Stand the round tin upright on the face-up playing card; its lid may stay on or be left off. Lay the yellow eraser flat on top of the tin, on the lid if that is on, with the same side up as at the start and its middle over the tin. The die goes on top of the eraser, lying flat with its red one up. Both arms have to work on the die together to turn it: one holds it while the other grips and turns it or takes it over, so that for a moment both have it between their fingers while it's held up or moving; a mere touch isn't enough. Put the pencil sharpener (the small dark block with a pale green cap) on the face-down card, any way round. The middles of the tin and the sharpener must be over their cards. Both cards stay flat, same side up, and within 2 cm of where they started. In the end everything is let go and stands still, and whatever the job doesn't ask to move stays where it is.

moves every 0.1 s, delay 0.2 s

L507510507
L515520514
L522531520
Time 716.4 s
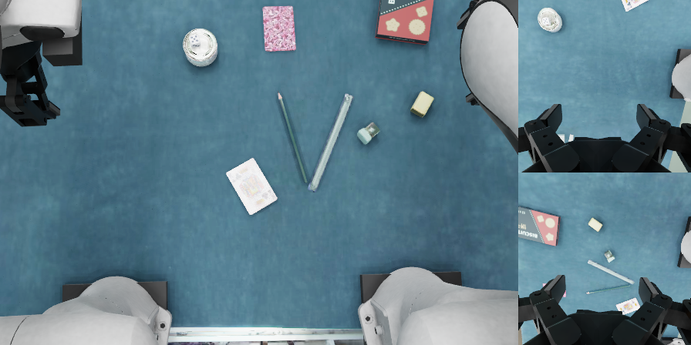C581 R567639309499600499505499400085e573554192 L444640304500600498505498400085e448555187

L527539523499501500500
R497513499500506500500 L529543524
R495526498500512500500 L529543524
R492539497500517500495 L529542524499500499500
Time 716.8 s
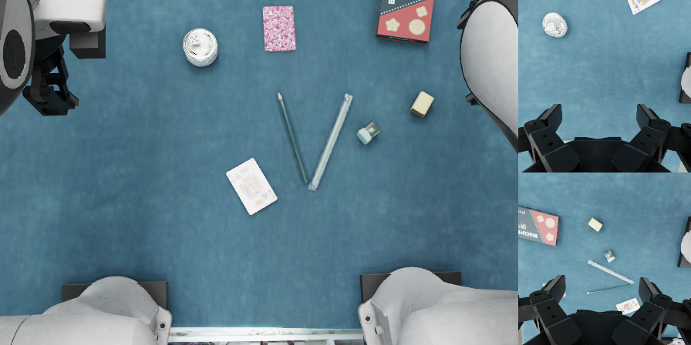C581 R567639309499600499505499400085e573554192 L449646310500600499503499400085e448552194

R490549495500520499495 L528541524
R491553495500521499494 L528541525
R492553495500522499500 L528540525
R494551495500522500500 L529539526499499500500
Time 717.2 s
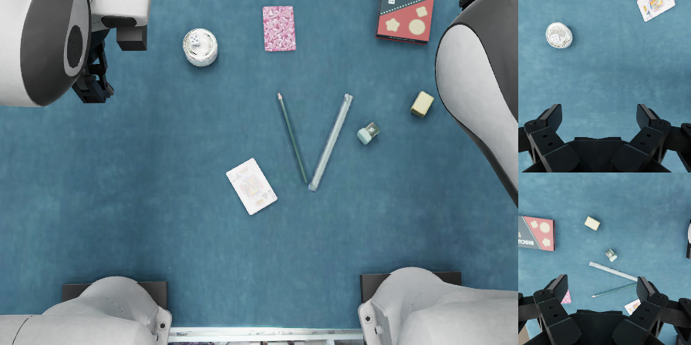C581 R564648309499600499491499400079e572553193 L456657316500600499502499400085e448548206

R494550495500523500500 L530539527
R494550495500523499495 L530539528499500499500
R494550495500522499495 L529540528
R494550495500522499494 L528541528
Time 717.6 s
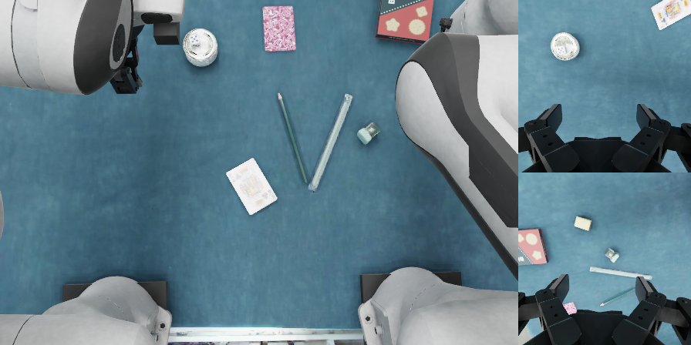C581 R561661308499600500471499404076e569551198 L463667322499600500501500400085e449546219

R494551495499522500500 L528541528
R494551495499523500500 L528541529499500500500
R494551495499523500500 L528542529
R495548496499521499495 L527540528
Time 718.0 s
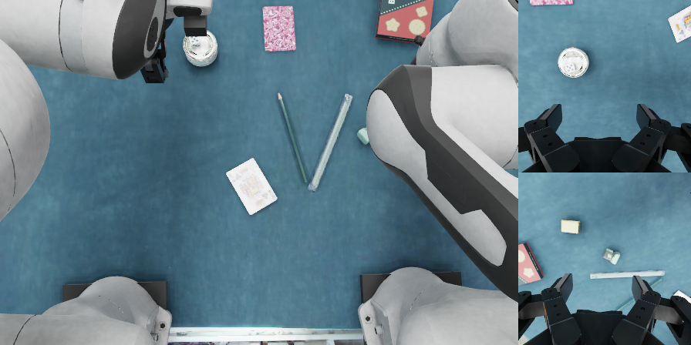C581 R559674306499600500452500412069e567549206 L471677329501600500500500400085e450547234

R495544496499519499495 L524537525
R496538497499516500500 L521532522500500501500
R498527497500512500500 L514523516
R499523497500510500500 L512519514
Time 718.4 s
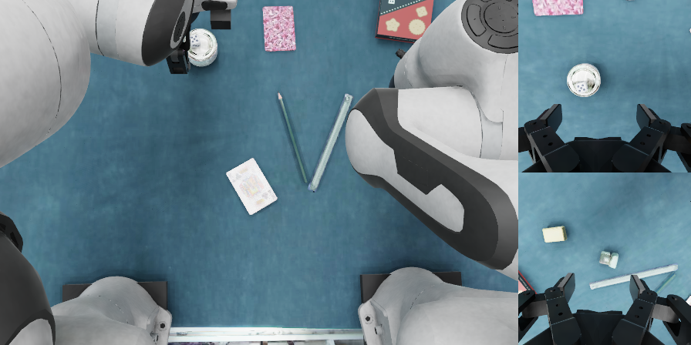C581 R556687305500600500436500423064e566547218 L477686335501600499499499400085e452550248

R500520497500509500500 L510516512
R500518497500509500500 L510515511
R500517497500508500500 L510515510
R500516497500507500500 L509515509
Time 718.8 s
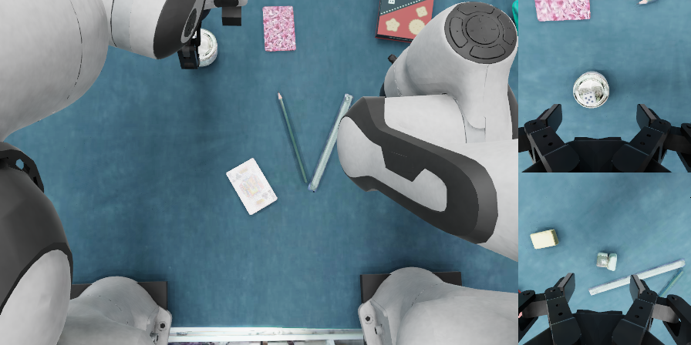C581 R555692305500600500430500429064e565546226 L480690339501600499499499400085e453552254

R500516497500507500500 L509514509
R500516496500507500500 L508514509
R500515496500506500500 L508514508
R501512496500505500500 L506512507
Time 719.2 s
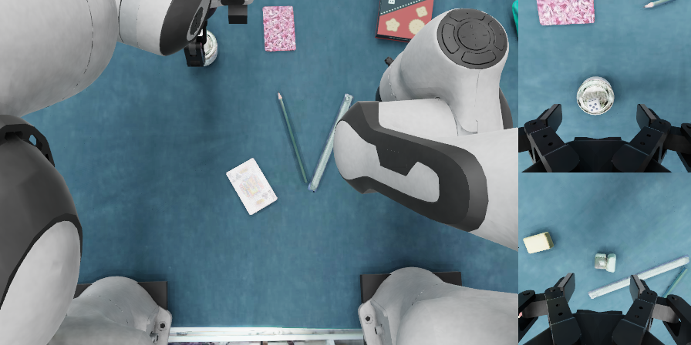C581 R555695305500600500426500433064e565546231 L482693340501600499499499400085e453554258

R502509497500503499500 L504510505
R503507497 L503508504
R503505498 L502506504
R503505498 L502506503
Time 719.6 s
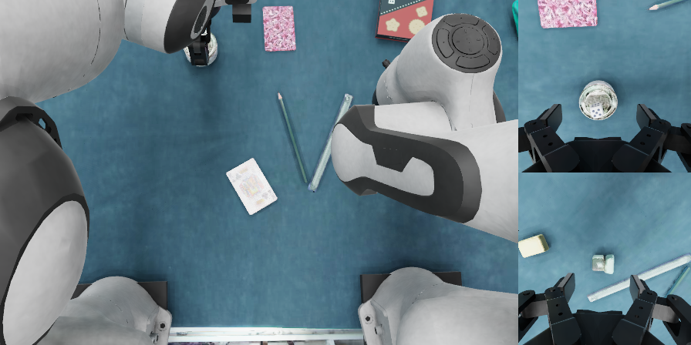C581 R554698305499600500424499435064e565547234 L483694341501600499499499400085e454555260

R503504498 L502506503
R503504497 L502506502
R502503497 L501504502
R501502498 L500502502
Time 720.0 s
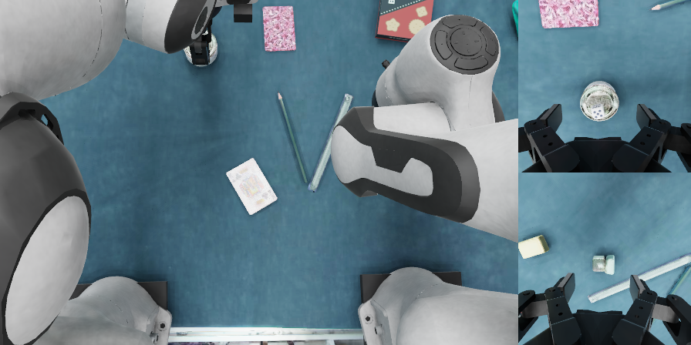C581 R554698305500600500423500436064e565547235 L484695342500600500499500400085e454555260

hold
hold
hold
hold
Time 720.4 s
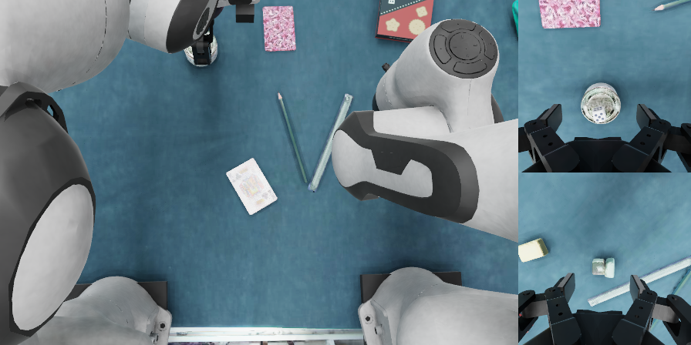C581 R555699304500600500423500436064e565547235 L484696342500600500500500400085e454556262

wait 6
R500511500500501500500 L497512498500493500500
R501523500500502500500 L494525498500486500500
R501531499 L492536498500480500500
R500535497498503502500 L491545497500478500500
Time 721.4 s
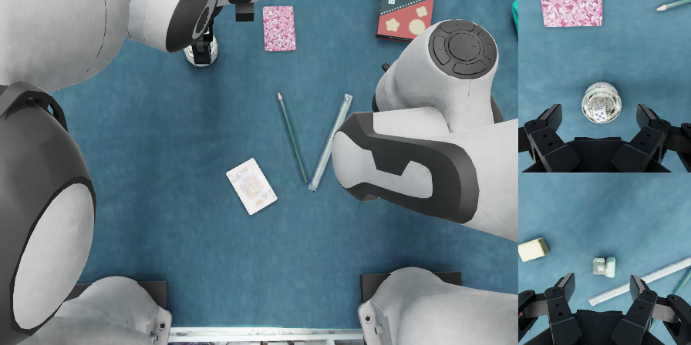C581 R555699305501600501423501436064e565547237 L484697343500600500503500400085e454556263

R498531498498503502500 L494540497500483500500
R497524500498503502500 L497532498500490500500
R498515503498502502500 L500520499500495500500
R499509506 L501510501
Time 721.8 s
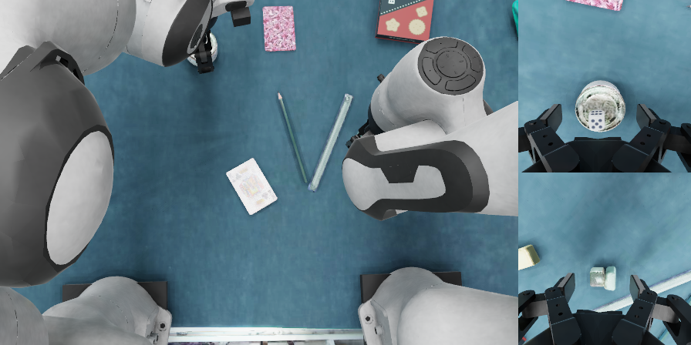C581 R555707303501600501422502437064e567549248 L481707342500600500522500402085e455560268

R500505507 L501504502
R501503506 L501502503
R502502505500501500460 L501502503500499499460
R502502505500501500460 L500502502500499499460
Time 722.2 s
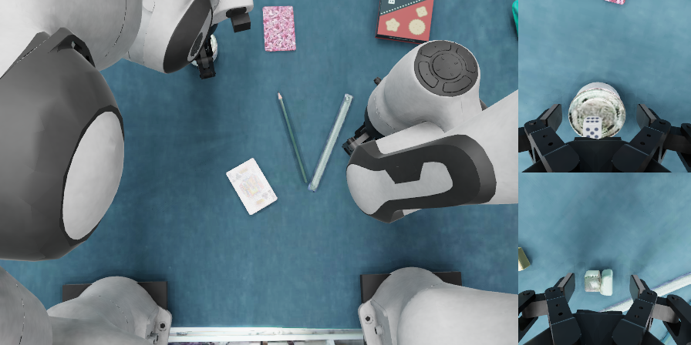C581 R554710303500600500421500438064e569550253 L481710341500600500525500403085e456561271

R501502504500501500460 L500502501500500500460
R499502503500500500460 L500502500500500500460
R498501501500500500460 L500501500500500500460
R497500500500500500468 L500501500500500500460
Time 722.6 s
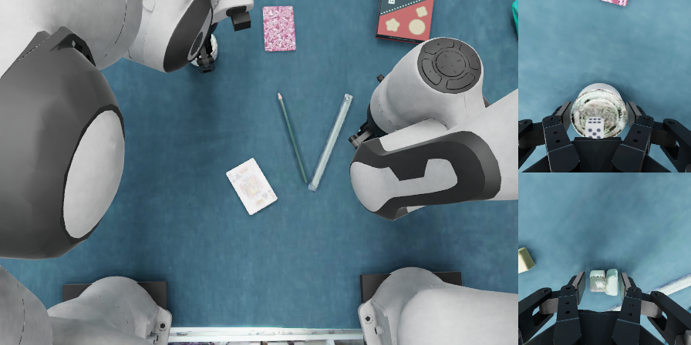C581 R556710304500600500421500439036e569550253 L481710342500600500525500403059e456561271

R498486499500500500468 L500488500500500500460
R499471499499500500468 L500475500500500500460
R499457500 L500468500500496500490
R503446502500497498490 L499462498499492500490
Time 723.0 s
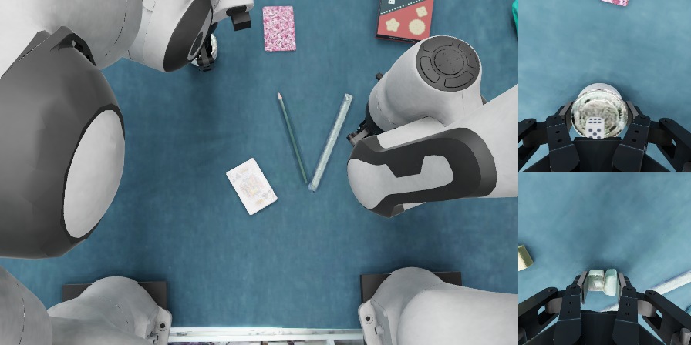C581 R555710304500600500420500440032e569550254 L481710342500600500525500403056e456562271

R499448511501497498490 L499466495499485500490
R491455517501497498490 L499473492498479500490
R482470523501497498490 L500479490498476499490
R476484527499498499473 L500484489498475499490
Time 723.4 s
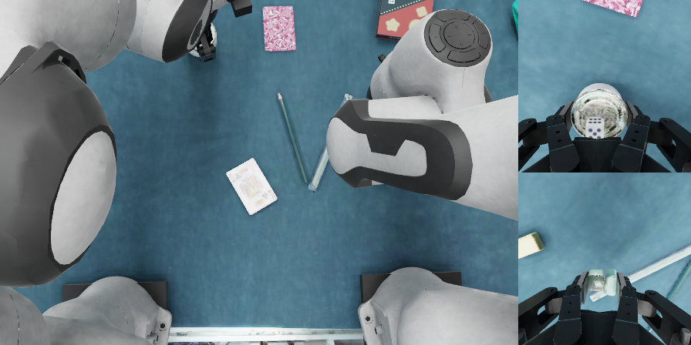C581 R553701307499600499420498440032e565547240 L481705344500600502531502405056e456559268

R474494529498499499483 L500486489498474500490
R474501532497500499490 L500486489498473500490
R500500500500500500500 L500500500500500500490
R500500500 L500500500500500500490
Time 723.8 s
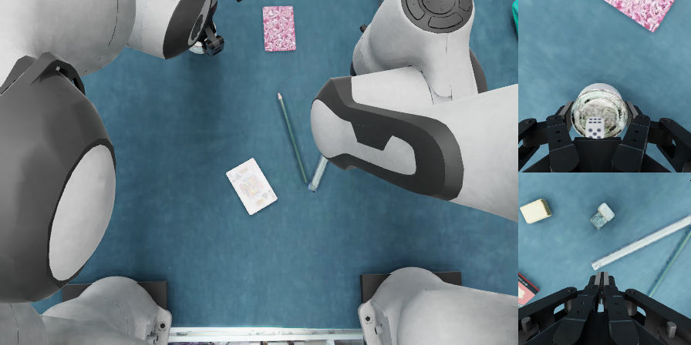C581 R545693317500600503421502438001e563547238 L481702345500600502557502418056e456558266

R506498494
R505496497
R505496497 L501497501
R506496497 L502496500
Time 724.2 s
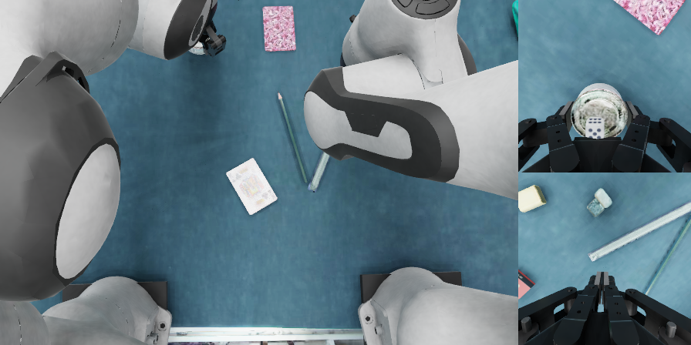C581 R542694319499600502421501439001e564548242 L481703345500600502560502420056e456558266

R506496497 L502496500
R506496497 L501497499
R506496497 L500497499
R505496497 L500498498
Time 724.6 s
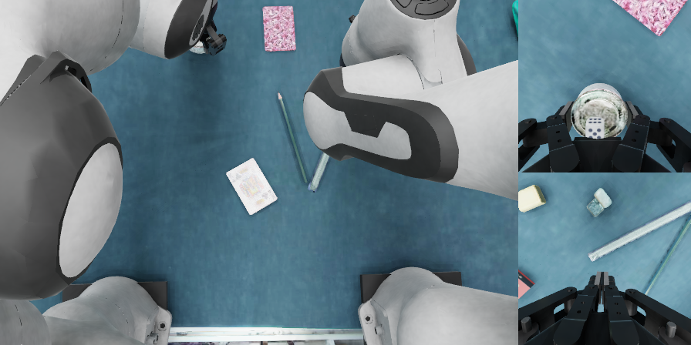C581 R542694319499600502421501439001e564548242 L481703345499600502559502420056e457559267

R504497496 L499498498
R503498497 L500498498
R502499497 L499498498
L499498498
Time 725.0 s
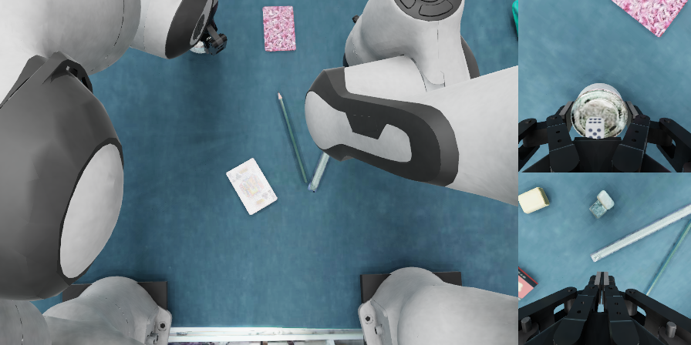C581 R543693319499600503421501439001e563547240 L481703345500600502560502420056e457559266

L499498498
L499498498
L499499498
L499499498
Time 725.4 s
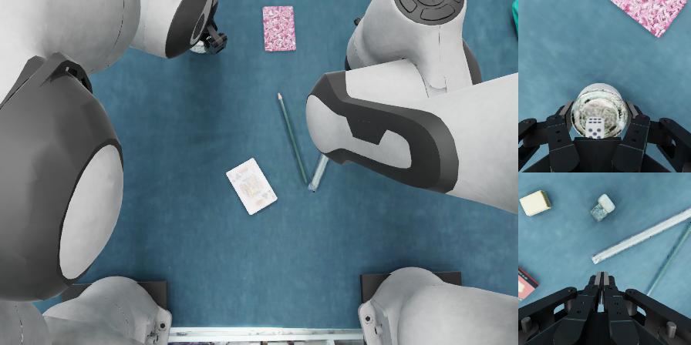C581 R544693318500600503421502438001e563547239 L481703345500600502560502420056e457559266

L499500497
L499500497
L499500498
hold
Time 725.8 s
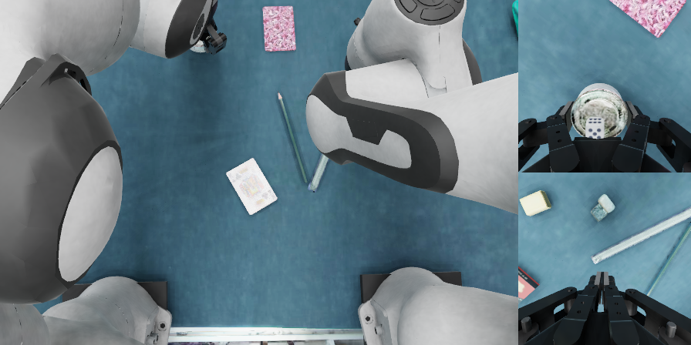C581 R544693318500600503421502438001e563547239 L481702345500600502559502419056e457558266

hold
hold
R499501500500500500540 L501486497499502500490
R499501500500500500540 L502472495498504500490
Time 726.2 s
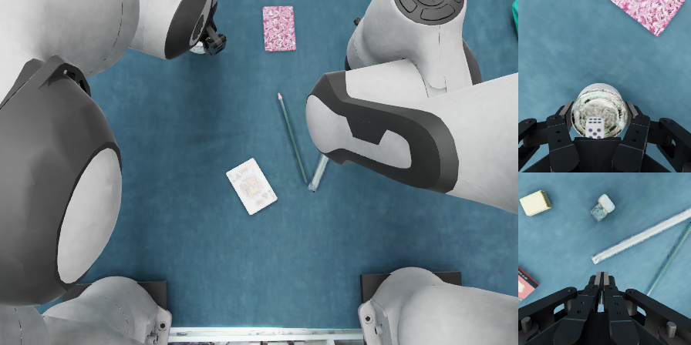C581 R544693318500600503421502438001e563547239 L481702345500600502559502419056e457558265

R504503495499493500540 L505469487498497500490
R509505490499485499540 L509471480499489500490
R513508484499480499538 L512482469499481500490
R516508481499478499529 L514492461500475500490
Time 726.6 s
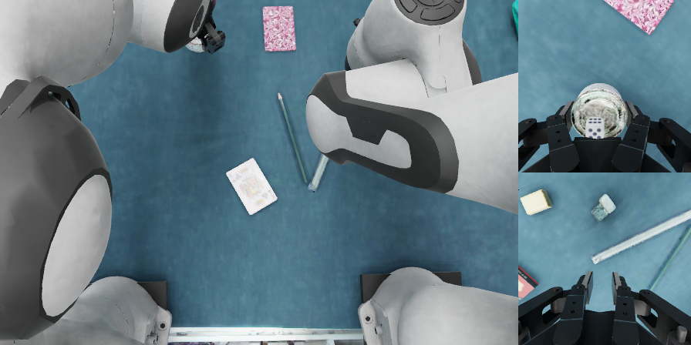C581 R544693318500600503424502435028e563547239 L481697343500600500559500419056e456556261

R517508481500477500520 L516499456500473500490
R517506482501476500510 L516502455500471500490
R517505482502476500500 L516502457502471500490
R517504482502475499500 L516502459503470500490
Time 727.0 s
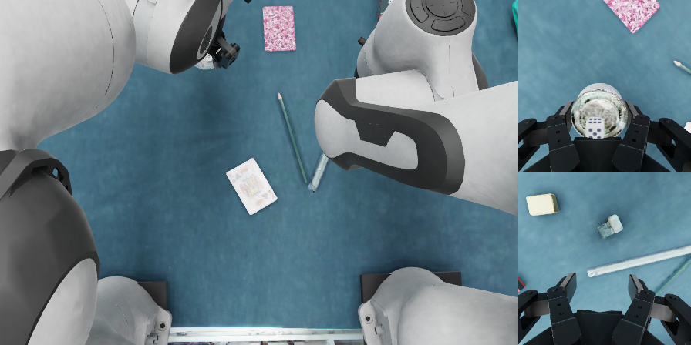C581 R548695313500600500437500422061e563547239 L484694334500600498573499431056e456552254

R517503482503475499500 L516501460503470500490
R517503483503475499500 L516501460503470499490
R518503483503476500500 L516501461503471499490
R518503483503476500500 L516501461503471499490
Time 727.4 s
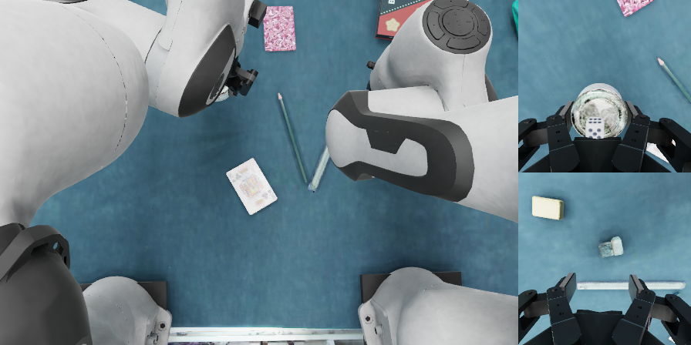C581 R553698307500600498462498408062e564547238 L489695319499600497590499457056e456550247

R513501488503483500500 L516500461503470500490
R508499493503490499500 L517500461504470500490
R503497497503495499500 L517500462504470500490
R501497500504497499500 L517500461504470499490
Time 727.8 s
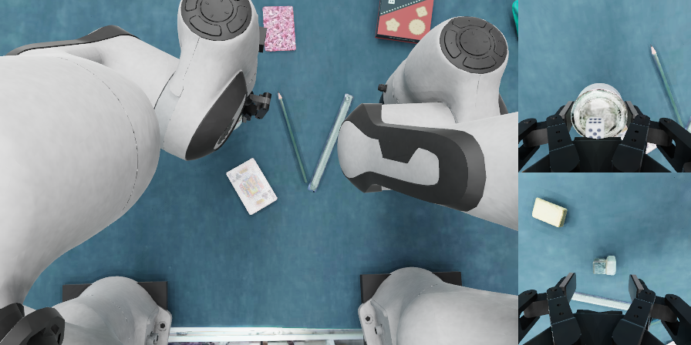C581 R557700303500600497482497402062e565547237 L493696307499600496599500484056e456548241

R501497500504498499500 L517500461504471499490
R502497500504499499500 L517500462504471499490
R502497499 L517500462503471499490
R502498500 L517501463503470499490
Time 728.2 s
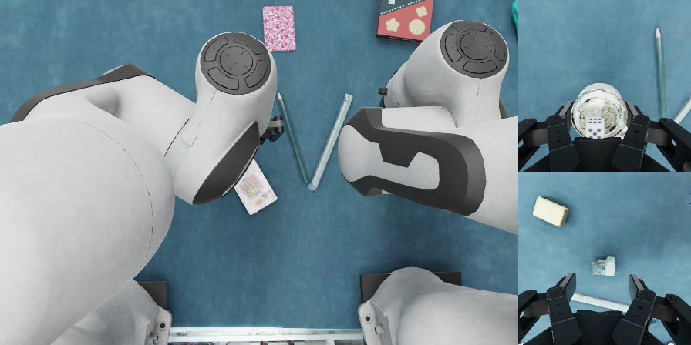C581 R557700303500600498484498401062e565547236 L498697294499600497599501512056e456547234

R502498500 L515509470504475499490
L512515479504481499490
L509517487503487499490
L507519495502492499490
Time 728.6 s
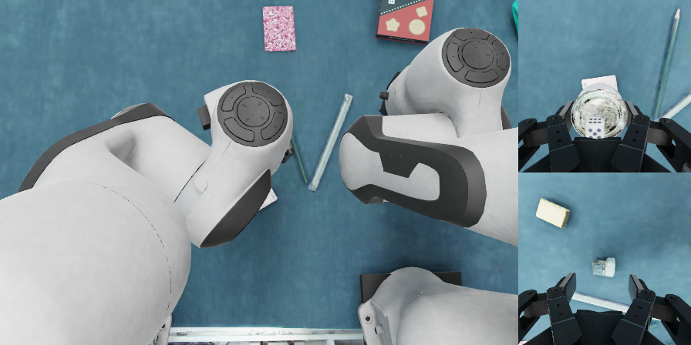C581 R558699302500600500485500401062e565547234 L502698283499600498593502537056e456547229

L508521500501495499490
L508521502501497499490
L508521503501497499490
L508517503
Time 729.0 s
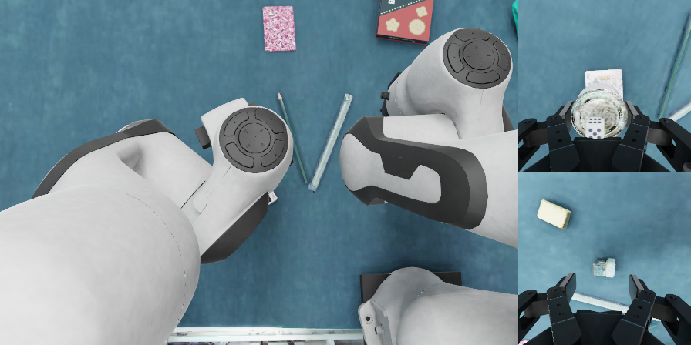C581 R558699302501600501485501401062e565547233 L501702280499600499590501543056e458547231

L509516504
L510514504
L510514505
L510515505
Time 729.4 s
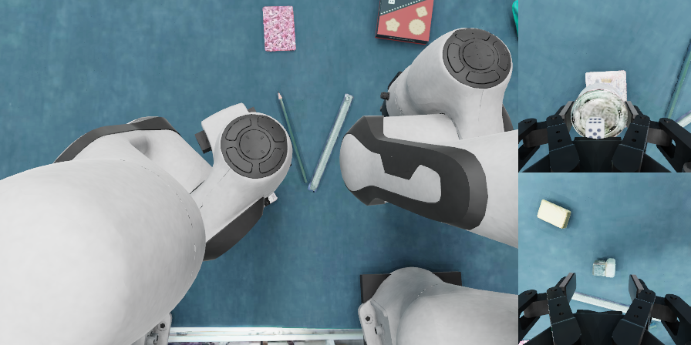C581 R558699302501600501485501401062e565547233 L501705279498600499590502544056e460548236

L510513506500498498490
L511510506500498497490
L512508505500498497490
L512506505500498497490
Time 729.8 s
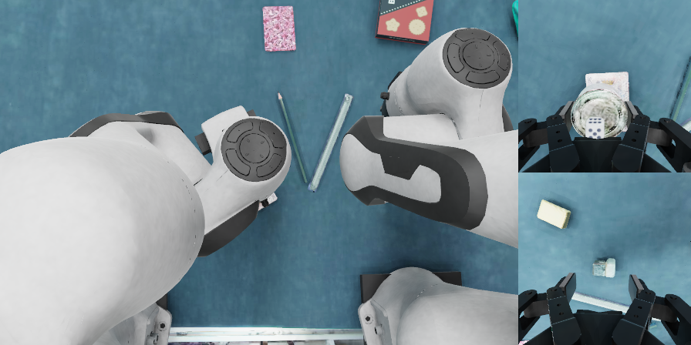C581 R558699302501600501485501401062e565547233 L501708279498600500590502544056e461549240

L511505505
L511505505
L509505504
L507505502
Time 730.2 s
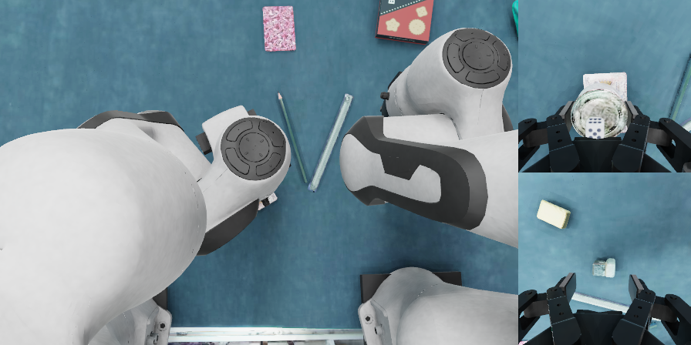C581 R558699302501600501485501401062e565547233 L502708280499600500590501544056e462549242

L504503500
L502501499
R499500502
R499500502
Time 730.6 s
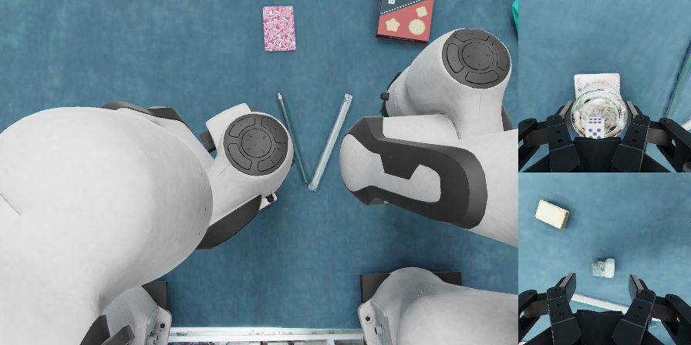C581 R558699302501600500485500401062e565547234 L504710281501600500589500546056e463550245

hold
L499498500
L498498500
L498498500
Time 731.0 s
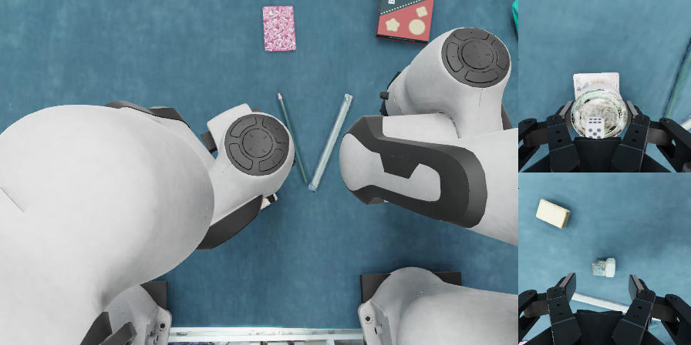C581 R558699302501600500485500401062e565547234 L504710281501600499589500545056e463551245

L498498500
L498498500
L498498500
R501511500 L498498500
R501523500500502500500 L498498500
R502530499 L498499500
R501534497498503501500 L498499500
R500528497498502502500
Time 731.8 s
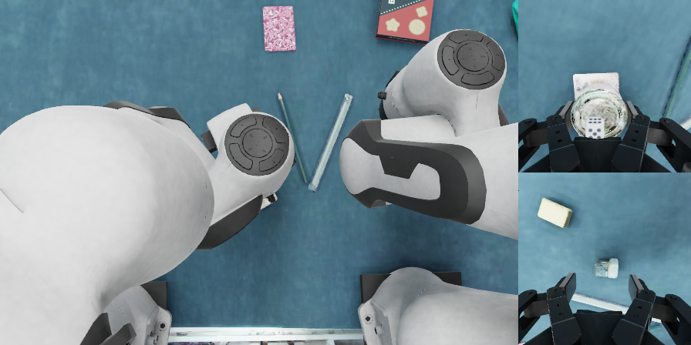C581 R558702303501600502485502401062e566547238 L504710281501600500589499546056e463551245

R499522499498502502500
R500513502
R502506503
R502502503
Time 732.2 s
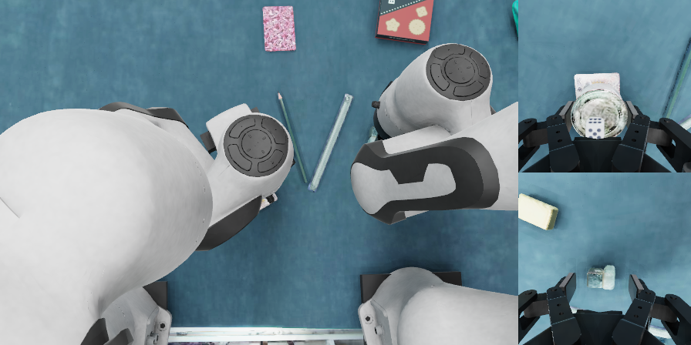C581 R558709302501600500483500401062e569549250 L504709281501600500589499545056e463550245

R502500502
R503500501501500500460
R503500501500500500460
R503500500500500500460
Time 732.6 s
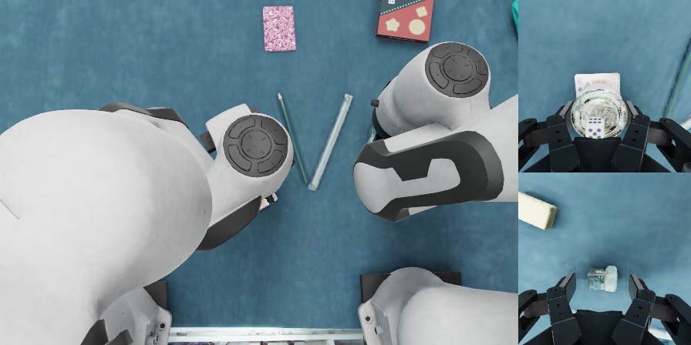C581 R558711302500600500483500402060e570550253 L504709281501600500589499545056e462550245

R501500500500500500460
R501500499500500500462
R501499499500500500468
R501485499500500500468
